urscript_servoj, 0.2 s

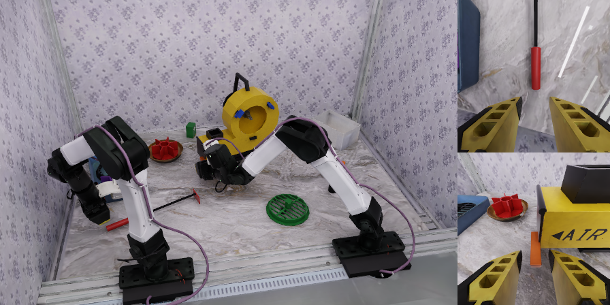R joints 54 134 80 26 34 16, 418 119 58, 88 27 -38, 30 -95 1, 37. L joints 43 95 60 -61 13 118, 204 457 63, 8 -23 -97, -95 -31 0, 38. Camera -735 226 941, 80 -13 -58, -16 -99 0
servoj([0.9481, 2.3342, 1.3962, 0.4590, 0.5903, 0.2729]) # right
rq_move(152) # right
servoj([0.7534, 1.6581, 1.0454, -1.0683, 0.2263, 2.0558]) # left
rq_move(150) # left

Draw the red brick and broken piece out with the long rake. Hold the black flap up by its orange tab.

rq_move(153) # right
servoj([0.7320, 1.6575, 0.9505, -0.9419, 0.2232, 2.0144]) # left
rq_move(149) # left
